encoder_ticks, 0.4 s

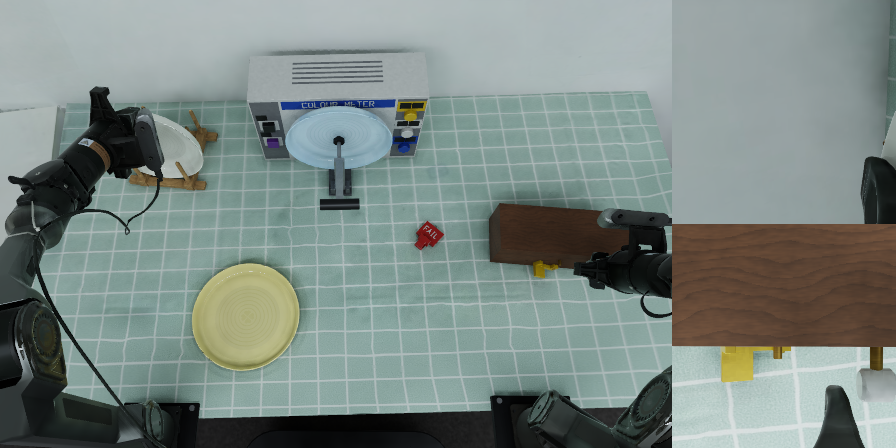R joints -37 79 -36 21 37 -49, 237 -416 85, 34 -2 -94, -10 -99 -2, 35. L joints 14 95 -58 81 -18 16, 474 337 191, 87 -10 -49, -49 5 -87, 3. Camera 3 -5 858, 38 2 -92, 0 -100 -2
1630,2947,1634,2282,2464,1488,35,2202,3132,1390,2964,1844,2227,3

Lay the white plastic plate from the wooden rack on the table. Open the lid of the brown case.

1642,3014,1657,2319,2371,1449,29,2202,3132,1390,2965,1843,2227,0
